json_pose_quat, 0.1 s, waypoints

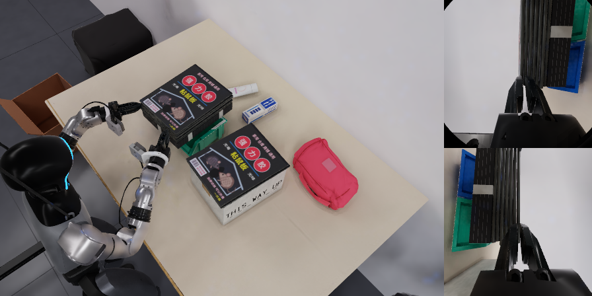R 358 95 162, 72 70 -1, 1 0 100, 3. L 339 245 159, 96 -28 -2, -2 0 -100, 5. Camera 90 -581 1151, 32 45 -84, 82 -58 0
{"right": {"position": [0.358, 0.095, 0.162], "rotation": [0.273, 0.277, 0.654, 0.649], "gripper": 0.003}, "left": {"position": [0.339, 0.245, 0.159], "rotation": [0.420, -0.428, 0.570, -0.561], "gripper": 0.005}}

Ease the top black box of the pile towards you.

{"right": {"position": [0.338, 0.084, 0.162], "rotation": [0.275, 0.278, 0.653, 0.649], "gripper": 0.043}, "left": {"position": [0.313, 0.226, 0.159], "rotation": [0.421, -0.426, 0.569, -0.564], "gripper": 0.032}}
